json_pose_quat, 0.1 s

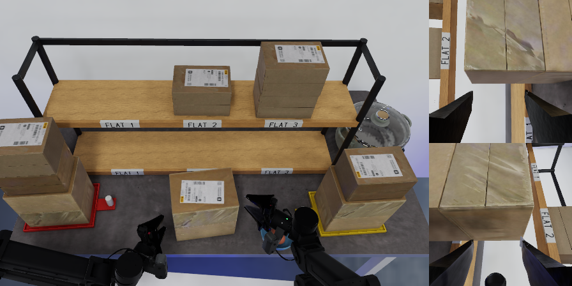R 243 -134 159, 57 82 -7, 9 2 100, 55. L 165 121 160, 91 -39 -14, -16 -1 -99, 58. Camera -246 -16 1084, 61 -1 -79, 2 -100 2
{"right": {"position": [0.243, -0.134, 0.159], "rotation": [0.186, 0.243, 0.690, 0.656], "gripper": 0.055}, "left": {"position": [0.165, 0.121, 0.160], "rotation": [0.339, -0.438, 0.615, -0.561], "gripper": 0.058}}

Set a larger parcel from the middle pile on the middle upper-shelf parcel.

{"right": {"position": [0.240, -0.132, 0.159], "rotation": [0.193, 0.239, 0.684, 0.661], "gripper": 0.054}, "left": {"position": [0.162, 0.122, 0.154], "rotation": [0.333, -0.440, 0.615, -0.564], "gripper": 0.059}}
